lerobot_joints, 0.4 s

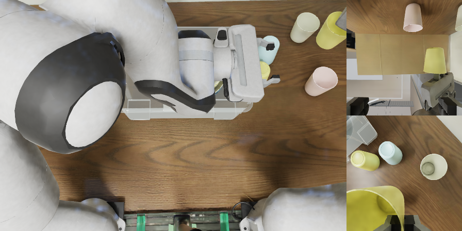R joints -15 13 -5 -118 4 124 -29, 529 -434 244, -9 8 -99, 78 -61 -12, 3. L joints -10 21 -28 -133 -121 114 26, 385 -216 254, 3 -100 0, 100 3 0, 77. Camera 30 38 891, 32 -1 -95, 0 -100 1
{"right_j1.pos": -15.3, "right_j2.pos": 13.0, "right_j3.pos": -4.8, "right_j4.pos": -118.0, "right_j5.pos": 4.2, "right_j6.pos": 124.4, "right_j7.pos": -29.4, "right_grip.pos": 4, "left_j1.pos": -9.5, "left_j2.pos": 20.6, "left_j3.pos": -28.3, "left_j4.pos": -132.6, "left_j5.pos": -121.0, "left_j6.pos": 114.3, "left_j7.pos": 25.9, "left_grip.pos": 99}

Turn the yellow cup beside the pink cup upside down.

{"right_j1.pos": -12.6, "right_j2.pos": -4.7, "right_j3.pos": -3.6, "right_j4.pos": -132.7, "right_j5.pos": 2.8, "right_j6.pos": 121.3, "right_j7.pos": -24.5, "right_grip.pos": 0, "left_j1.pos": -10.8, "left_j2.pos": 22.3, "left_j3.pos": -29.0, "left_j4.pos": -130.1, "left_j5.pos": -122.3, "left_j6.pos": 116.4, "left_j7.pos": 26.2, "left_grip.pos": 100}
